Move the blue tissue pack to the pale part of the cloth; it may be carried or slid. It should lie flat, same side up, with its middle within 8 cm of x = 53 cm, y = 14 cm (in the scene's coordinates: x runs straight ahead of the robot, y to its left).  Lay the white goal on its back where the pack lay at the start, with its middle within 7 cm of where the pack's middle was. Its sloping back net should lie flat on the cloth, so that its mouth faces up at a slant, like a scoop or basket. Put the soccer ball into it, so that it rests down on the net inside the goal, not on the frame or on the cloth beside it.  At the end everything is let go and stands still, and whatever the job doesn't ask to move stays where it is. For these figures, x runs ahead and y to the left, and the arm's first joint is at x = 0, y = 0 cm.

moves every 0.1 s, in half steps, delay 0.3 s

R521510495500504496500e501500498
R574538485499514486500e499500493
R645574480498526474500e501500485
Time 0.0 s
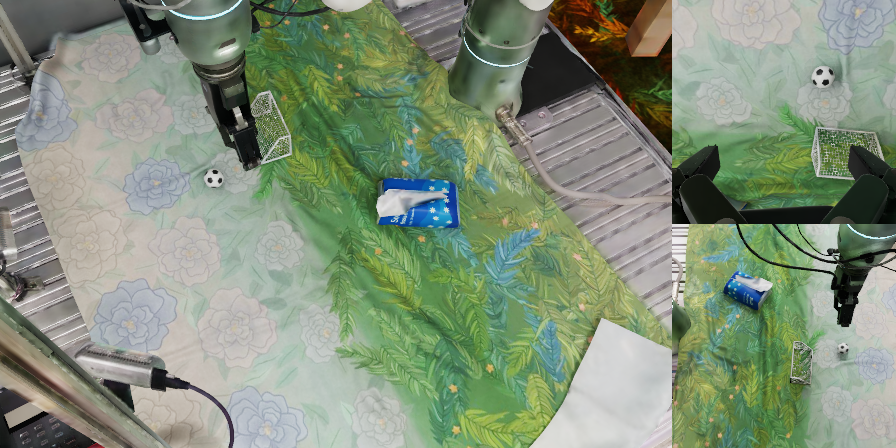C562 R464709391501600500548500412093e554555444

R707598486504536463500e502500479
R740600501509540457500e503502474
R743588517514540457500e505502473
R721570532518538462500e507500474
R677550538518530471500e507500479
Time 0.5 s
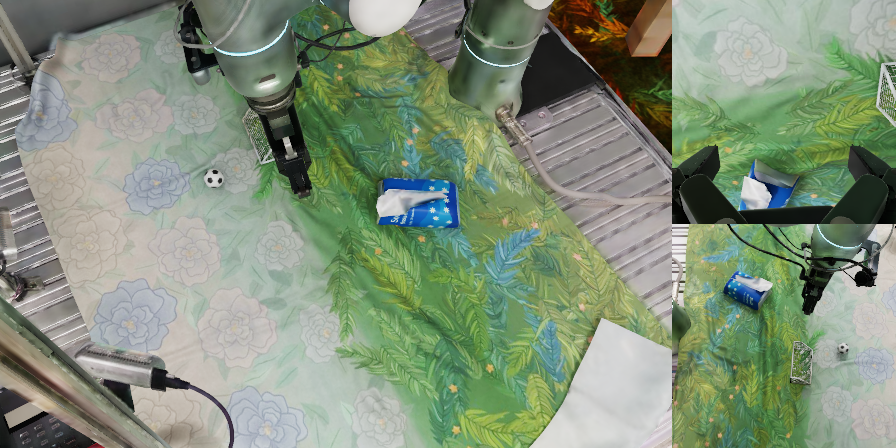C562 R501725385524597496519491402093e554555441

R610528532512518482500e507500488
R547512518506506494500e503500495
R510504507
hold
hold
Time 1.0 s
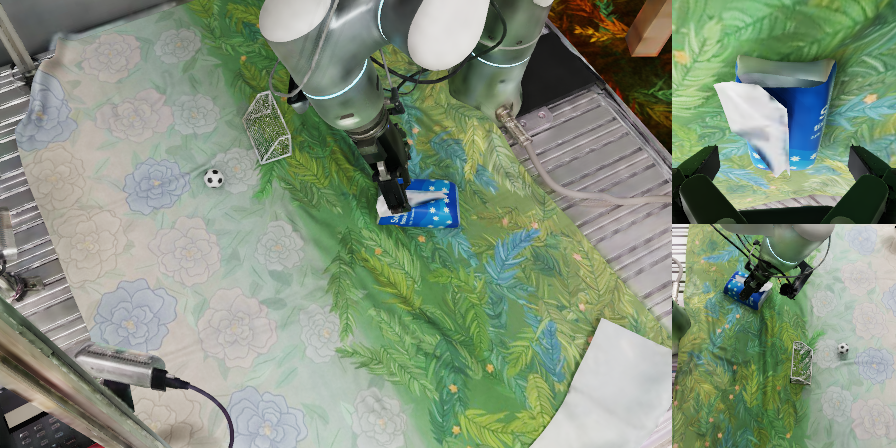C562 R537736390544590497494500400093e555556437

hold
R504510500
R512522499
R519528503
R521530507
R516522504
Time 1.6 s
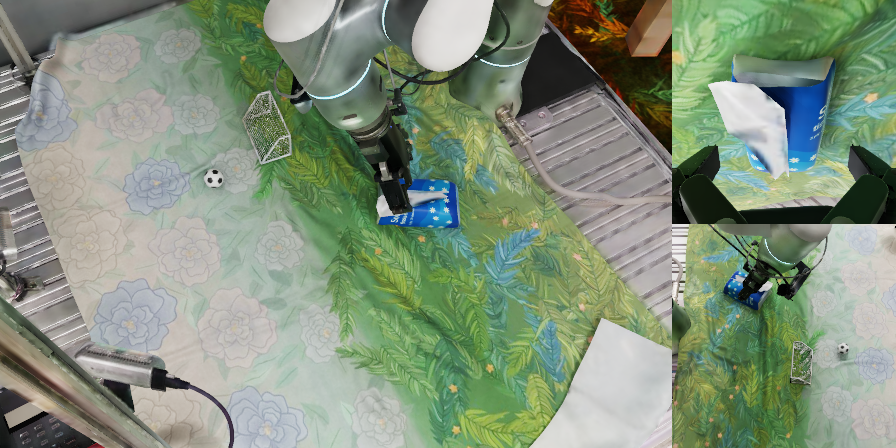C562 R537737389543590496493499400093e555556435

R516520504
R513520500
R516522504
R516520504
R514518503
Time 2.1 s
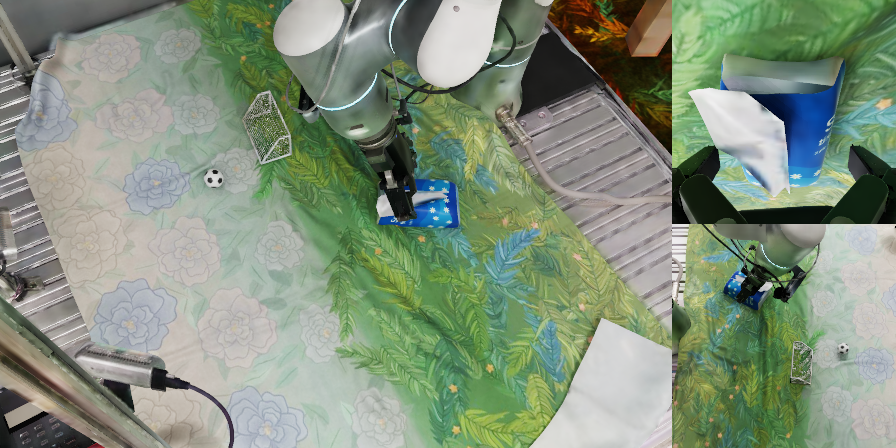C562 R540743389543590497494500400093e552557430

R512516502
R510514503
R508504502501500498460
R505494503501500498460
R504492502500500500460
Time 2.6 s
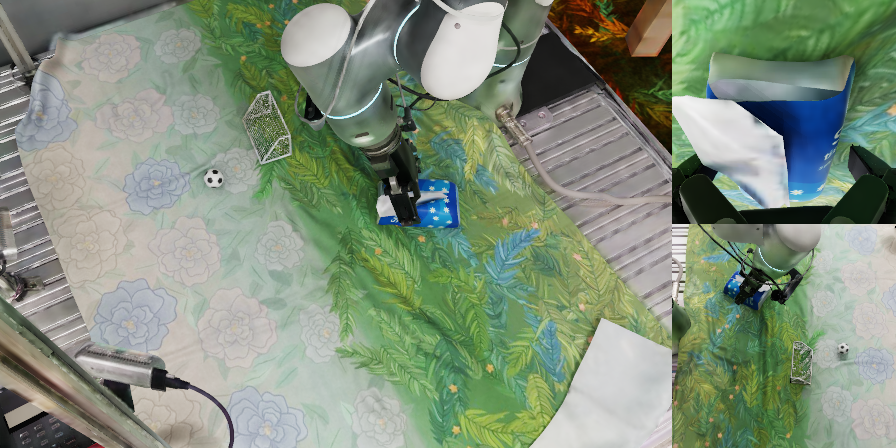C562 R542746389543590497494500400093e550559427

R500496500500500500460
R502488501500500500460
R502476501500500500460
R499468497
R499476497
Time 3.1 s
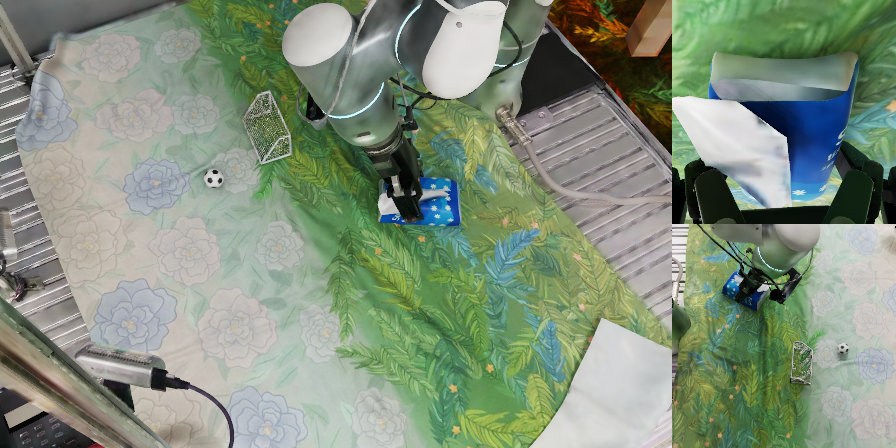C562 R542745390544590498494500400076e551558428

R499488497
hold
hold
hold
hold
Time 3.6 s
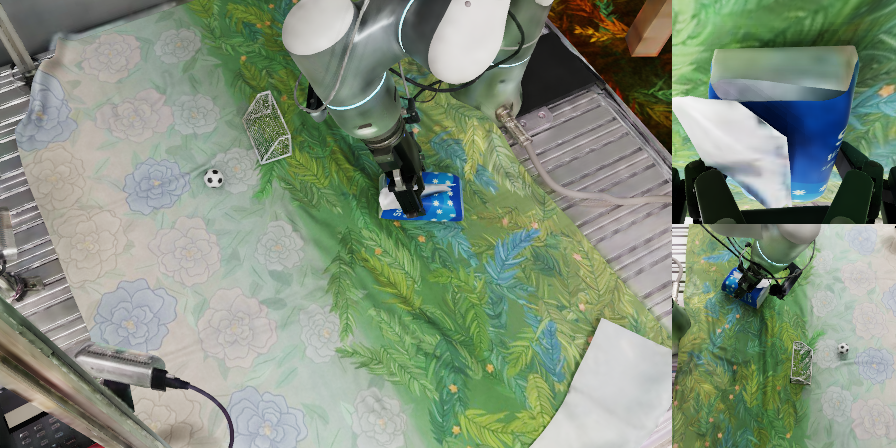C562 R542741389543590497494500400076e553557432

hold
R493500492e495502493
R473498470499498497490e484508480
R444494436e466516461
R409492404496502500490e452524449
R381492384495502502490e439532440
R358496383e426544435
R341500386e418552433
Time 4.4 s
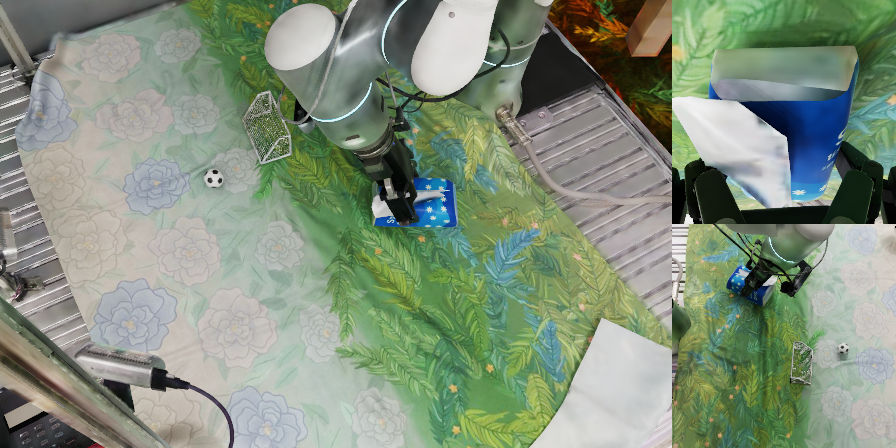C562 R535740381545589498495500400076e548560427

R333502397e413560438
R331506414e416564446
R338508434e422564456
R358508451500502504490e432558466
R388508467e447546476
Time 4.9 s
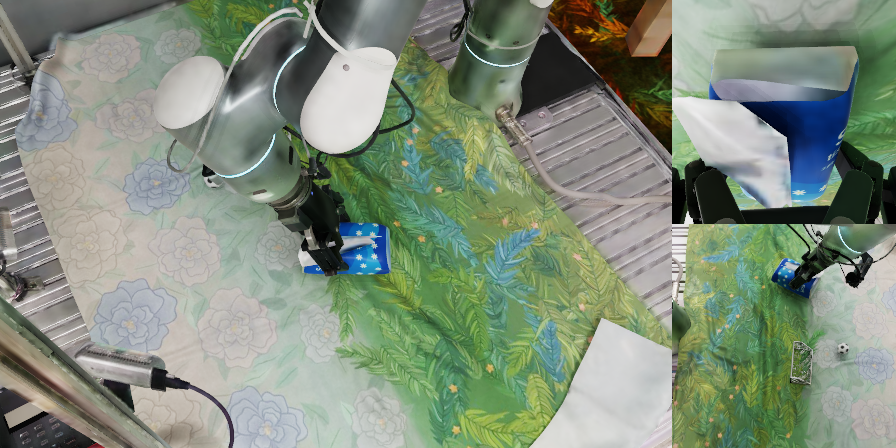C562 R501739359546589498495500400076e532570414

R429506476e466530487
R466504487e483516493
R488502493
R497500496
hold
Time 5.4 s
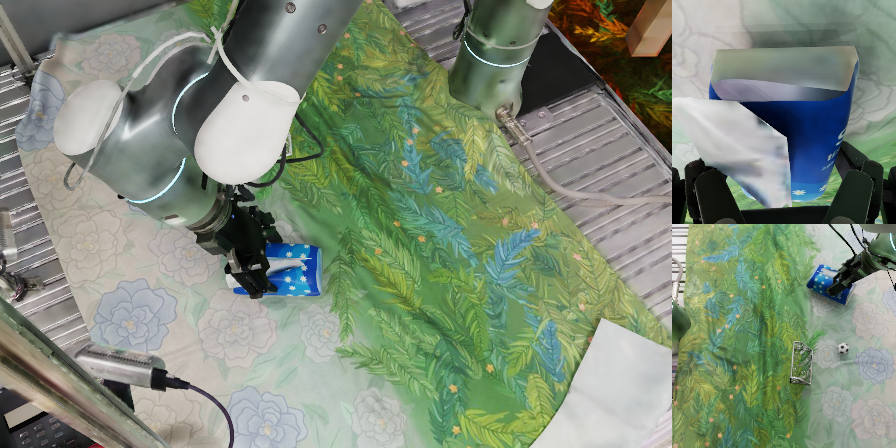C562 R480741353544590498494500400076e521579408

hold
R498512499
R498524499
R500532500
R503524499
R501510498500502500517
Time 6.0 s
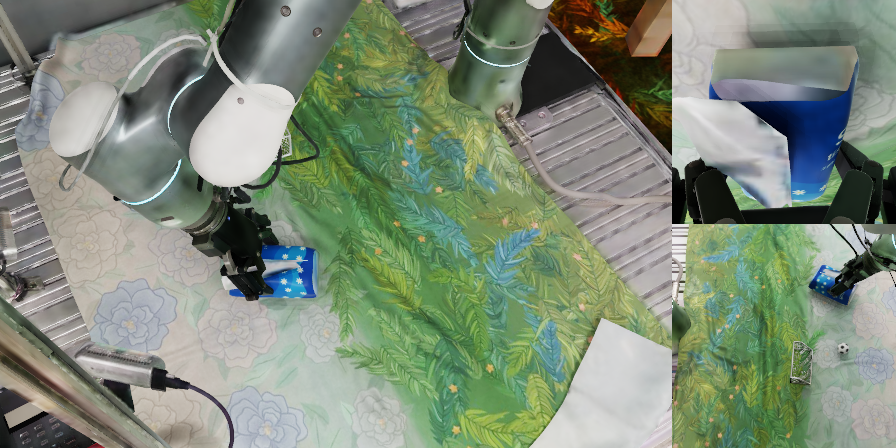C562 R479743353544590498495500400076e520580407

R502502496500502500517
R501500498500500500517
R501500498500500500512
hold
hold
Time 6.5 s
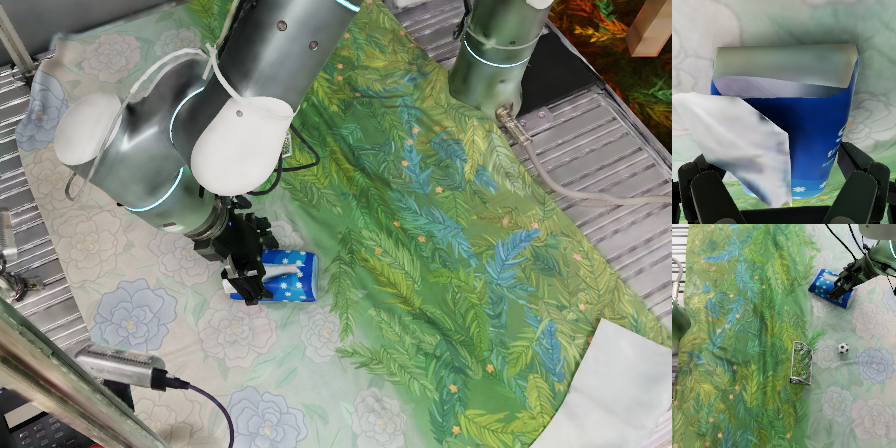C562 R479746353544590498494500400093e519582406

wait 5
R498488499
R494476499
R489468499
R485466499
R486466501
R486466504
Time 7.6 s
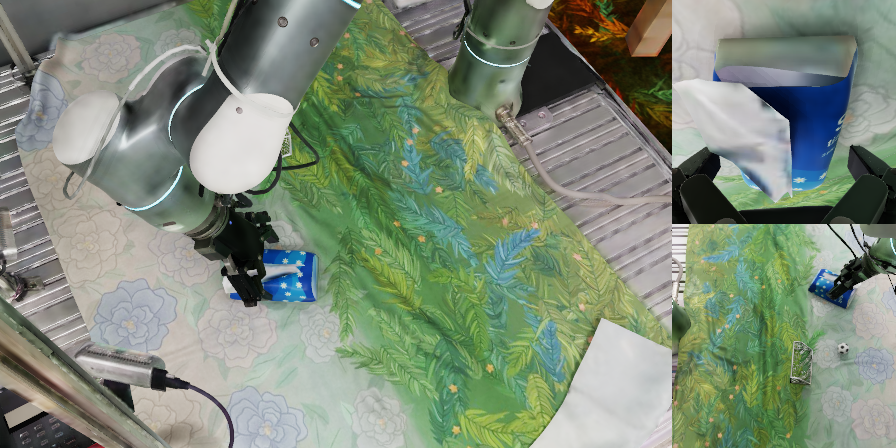C562 R479743353544590498494500400093e519581407

R485466503
R485466503
R485468503
R485468503
R487478502
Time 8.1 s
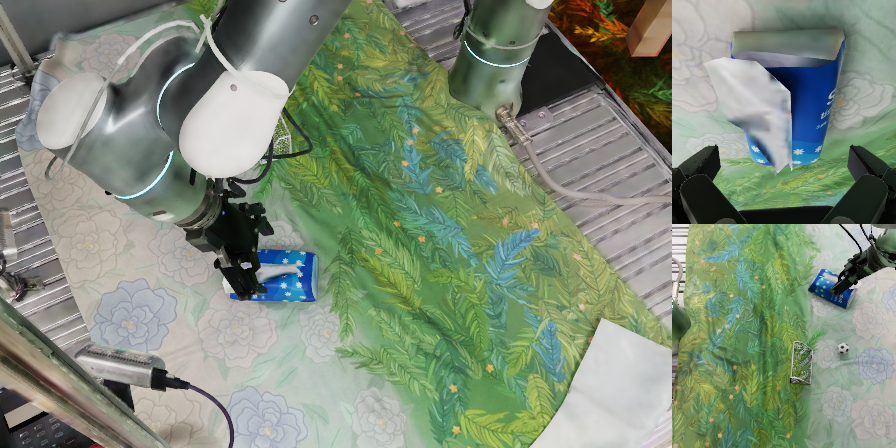C562 R478735353544590498494500400093e521579409

R490490502
R495496504
R497498505
R497498505
R497498505
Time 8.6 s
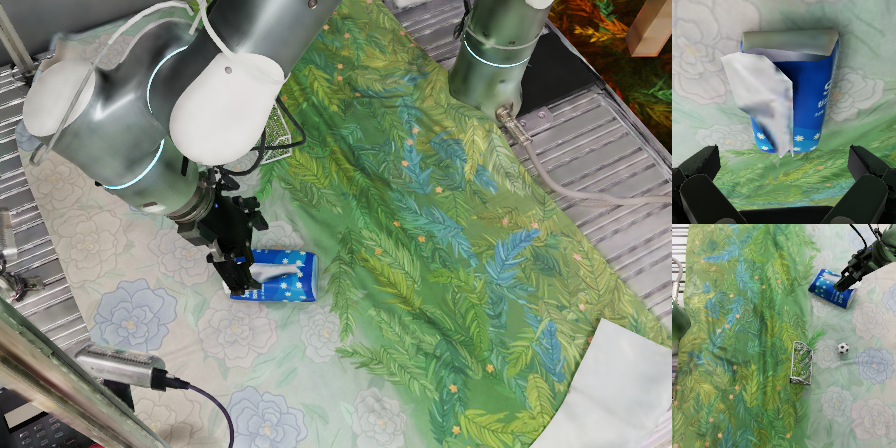C562 R476731352544590498494500400093e522577411

R497500505
R498500504
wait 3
Re501498503
R502500501496498500500e500498504
R504500497491498500500e502494508
R503500495489498499500e502494510
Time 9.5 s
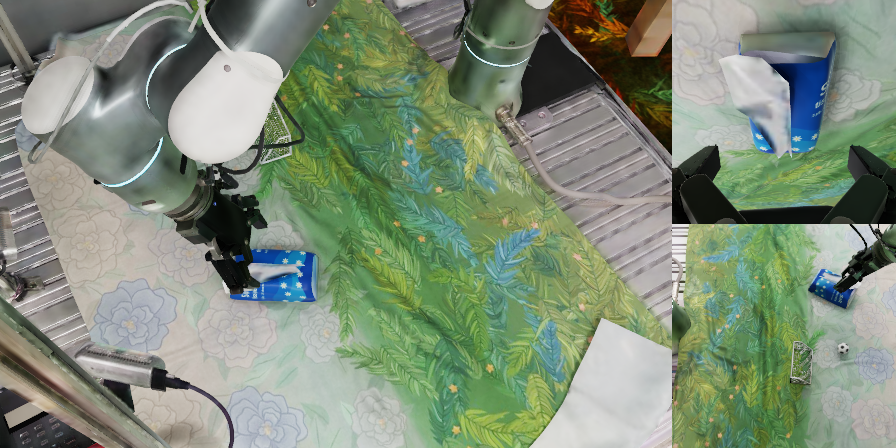C562 R475731353544590498494500400093e522577411

R499498497487496500500e501492514
R497498496481496501500e504490518
R498496495478496502500e507486522
R498496499476496503500e506486523
R495494502475498505500e505484528
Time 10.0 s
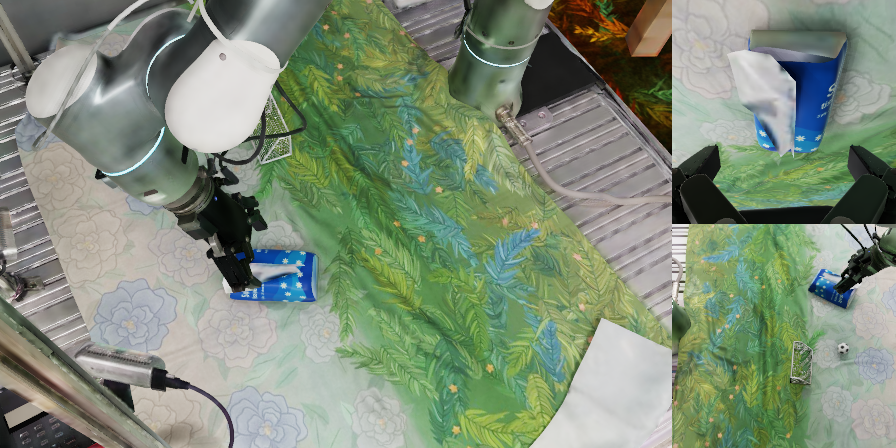C562 R476731351544589489498489401093e522576414

R493494505474498506500e507484529
R490492506471496507500e508484532
R486492509472498510500e510482532
R479490514472500514500e513482534
R479488518471500516500e514480537
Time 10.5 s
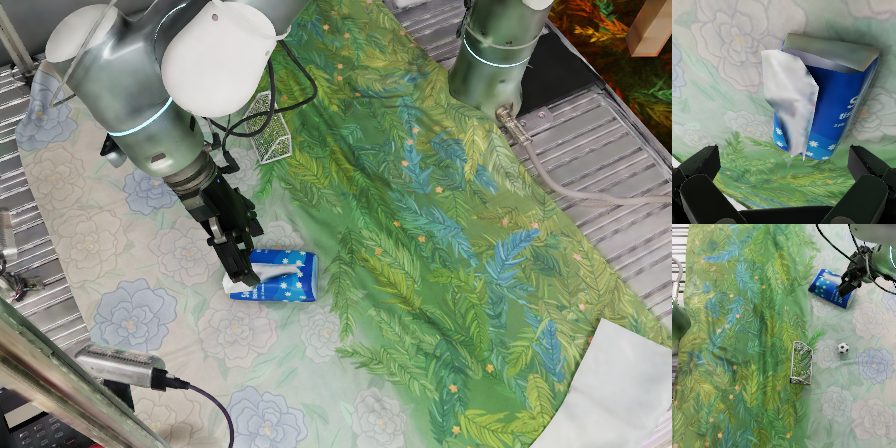C562 R475729350541586469504465406093e524572420

R476488523472500519500e516480538
R472490531474502523500e519480537
R471488537476504523500e520480538
R469488545479506527500e522480539
R465492556482508529500e525480538
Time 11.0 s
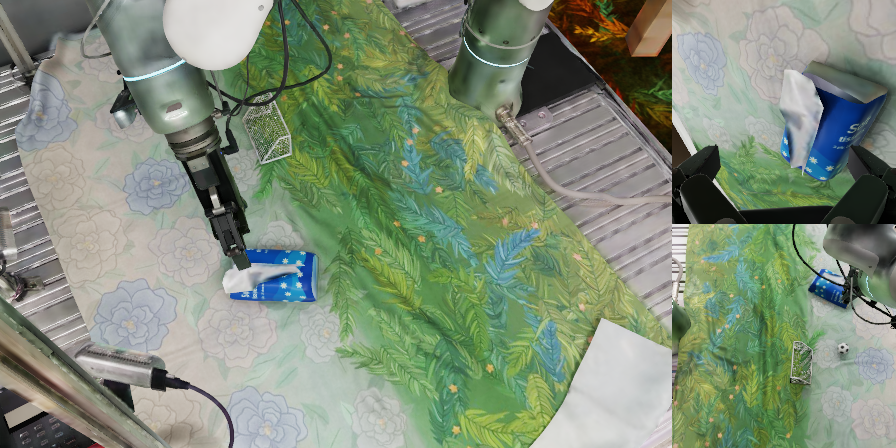C562 R468726352527581448514443419093e527568428

R469492563486508531500e526480537
R471496571488508530500e526482537
R475496577492508532500e529482536
R475500589496512532500e531482535
R482502593502512530500e534484534
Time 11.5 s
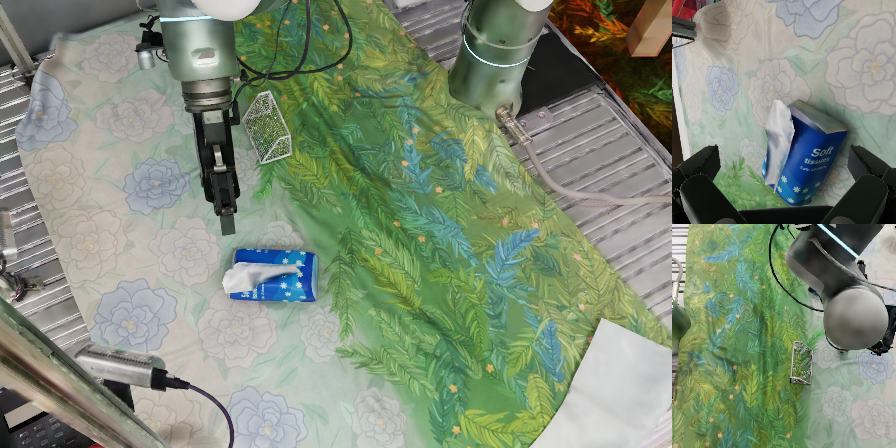C562 R459723363504575434530436429093e533563437

R490504599505512530500e532484533
R498506601507512529500e535486532
R507510606511512526500e535486528
R513512607515510524500e536488526
R519514608515512522500e534488525
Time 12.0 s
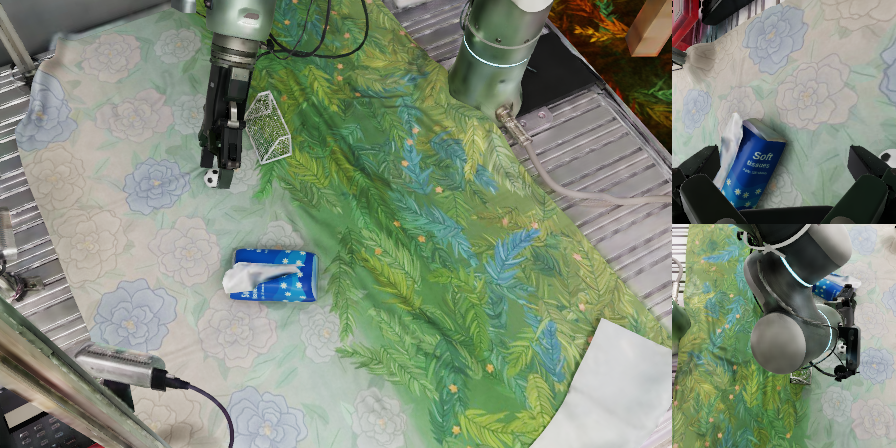C562 R453723385475572435542448426093e540559445

R527514607517512518500e535490523
R537516604519512515500e534490521
R540516599522510514500e534492518
R546518593521508511500e532492517
R550518584520506509500e531494514
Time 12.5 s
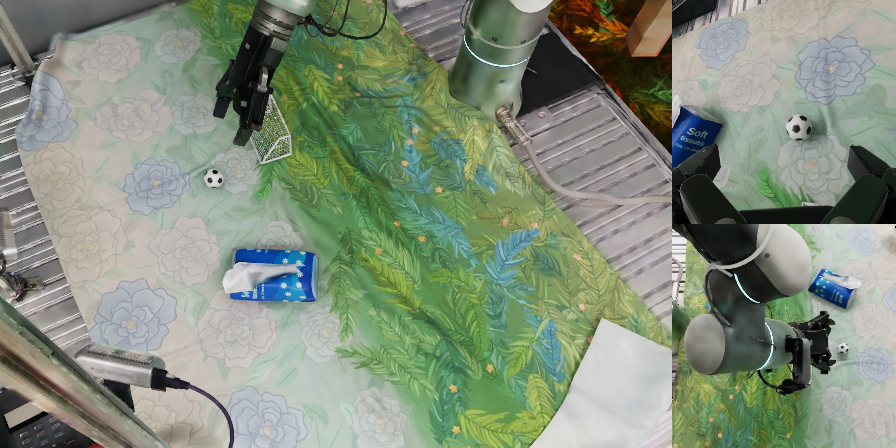C562 R457725411456574449545469416093e548557451

R553516578518508505500e529494513
R553516574519508503500e528494511
R551514566517506502500e525496509
R550514554515504501500e523496508
R544512549513504500500e519498508
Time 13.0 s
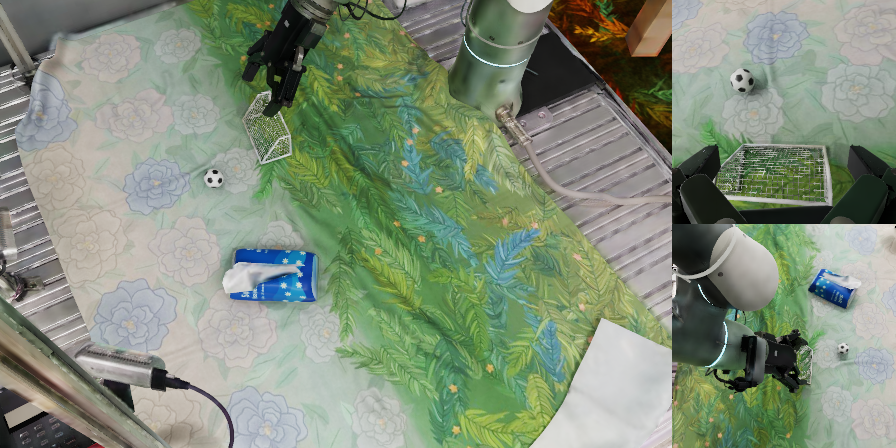C562 R468729431447577465542488410093e555555454

R539510541512504499500e515498506
R531508530509502500500e513498505
R525506520507502499500e510498503
R517504516e506500501
R507502504e504500500
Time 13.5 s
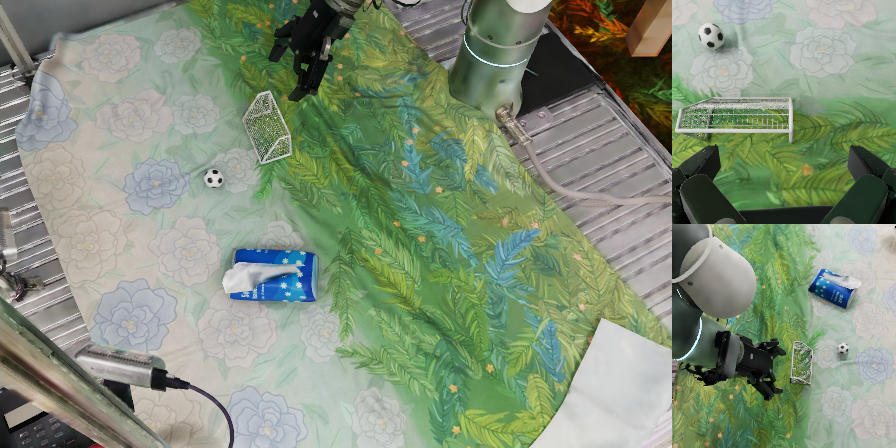C562 R477732441446580475540498408093e559554456

R504500502
hold
hold
hold
hold
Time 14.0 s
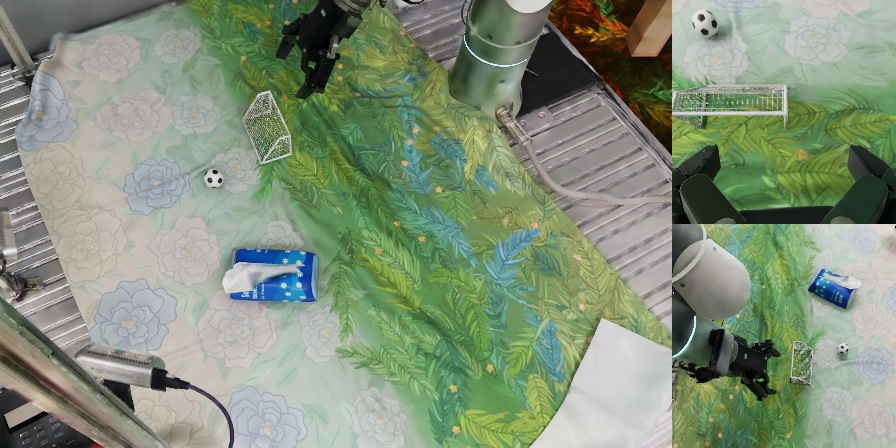C562 R479732443446581477538500408093e559554456

R496512500500500504460
R492522498498500508460
R491530509494506506460
R494532511494506506465
R497534510494506506481
R501534512495506504489
R497532510
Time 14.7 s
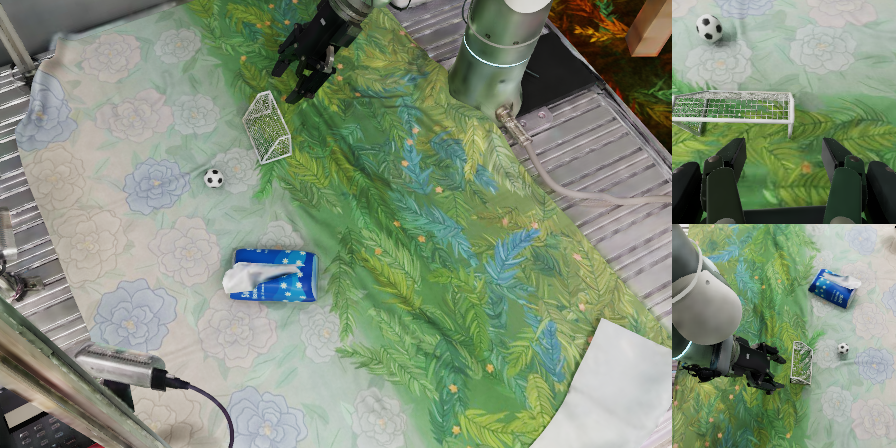C562 R477736441440576474541501409051e553556457

R491528504497504501500
R481524497e450518517
R479526500499502502500e452520517
R477522492
R479522493499500502500
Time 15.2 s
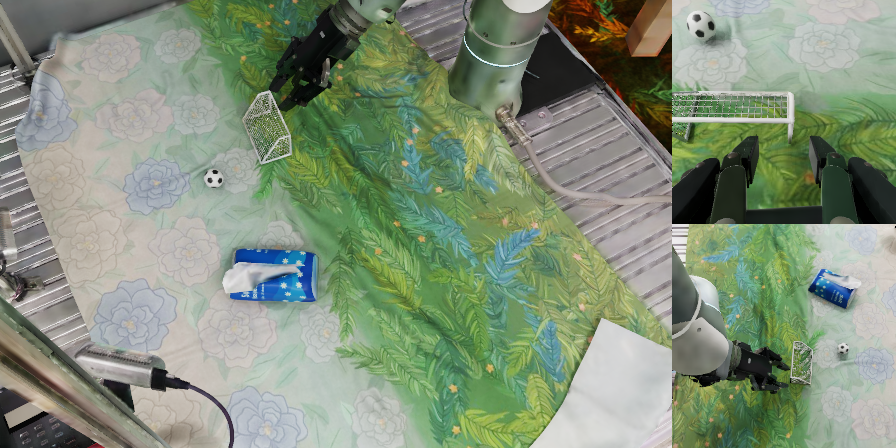C562 R475742441437573474539500408040e542559459

R484512496499500502460
R495506502498502499460
R496502503500500500462
R497502501500500500478
R497502501499500502494
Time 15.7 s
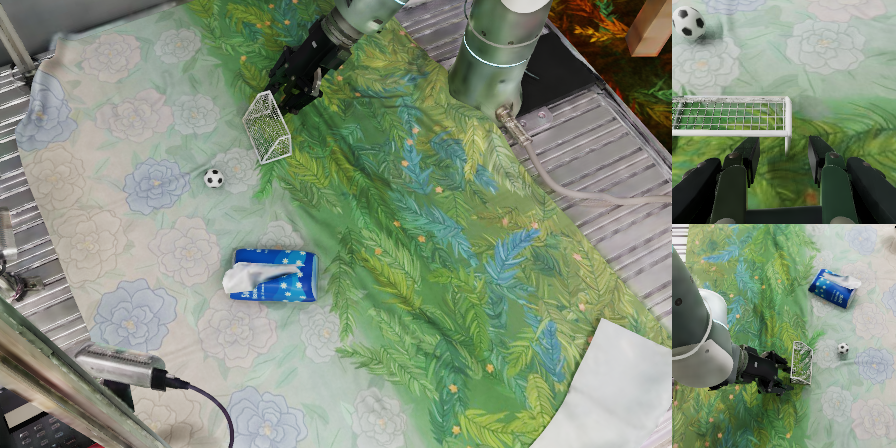C562 R471746440436572473539500408022e534562461

hold
R500502504
hold
hold
hold
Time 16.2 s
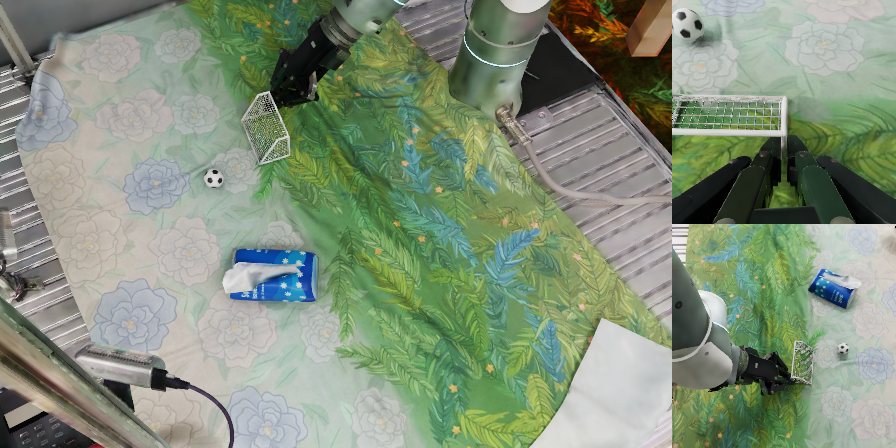C562 R471746440436572473539500408003e535562461

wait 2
R500488500
R500476500
R497466496
R496462491
R496462491
R494462490
R494462490
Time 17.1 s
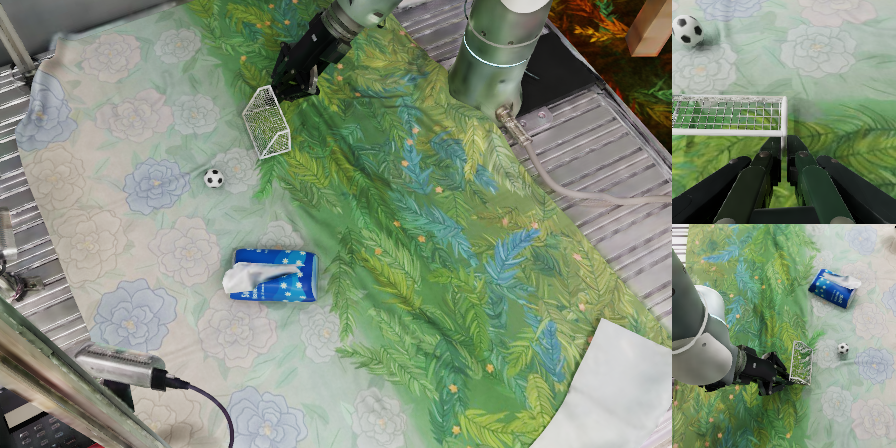C562 R471742441436572474538500407003e541559460

R497464489
R497476489
R496488491
R498496495
R500496496
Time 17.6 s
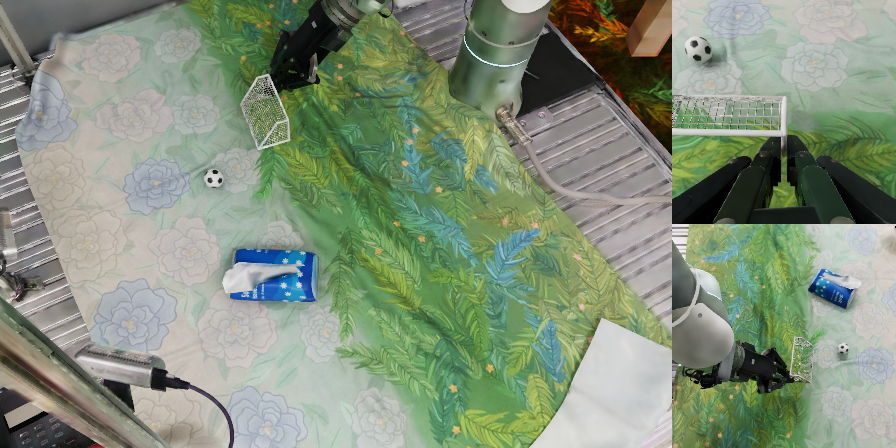C562 R471735441436572473538500408003e550556459

R498496495
R498496495
R500498496
hold
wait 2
Re500500500
